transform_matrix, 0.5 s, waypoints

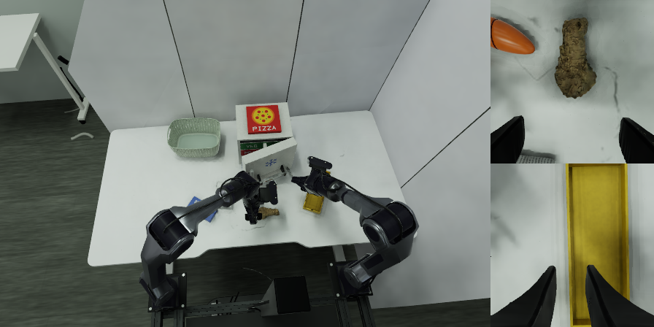R 313 -221 76, 34 -15 -93, -41 -91 0, 22. L 244 -6 89, 4 -13 -99, -100 3 -5, 74. Camera -99 32 1038, 48 -1 -88, -7 -100 -2
right matrix: 0.844 -0.415 0.340 0.313 -0.386 -0.910 -0.150 -0.221 0.372 -0.004 -0.928 0.076; gripper: 0.022
left matrix: -0.034 -0.998 0.044 0.244 -0.992 0.028 -0.126 -0.006 0.124 -0.048 -0.991 0.089; gripper: 0.074

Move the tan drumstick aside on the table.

right matrix: 0.848 -0.411 0.335 0.313 -0.379 -0.912 -0.158 -0.221 0.371 0.007 -0.929 0.075
left matrix: -0.215 -0.976 -0.042 0.244 -0.962 0.219 -0.164 -0.028 0.169 0.005 -0.986 0.084; gripper: 0.073
